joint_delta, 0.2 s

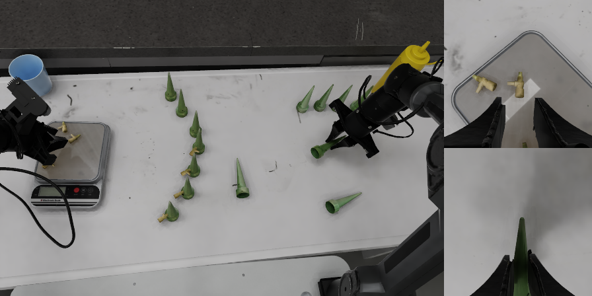R joints -19 112 -70 17 59 35, 334 -348 52, 1 24 -97, -87 -47 -12, 12. L joints 15 95 -49 -48 42 92, 348 270 84, 38 -40 -83, -73 -69 -1, 25. Camera 2 5 718, 44 -11 -89, -8 -99 9

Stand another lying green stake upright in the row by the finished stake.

R539431567482388476488 L500500500500500500499
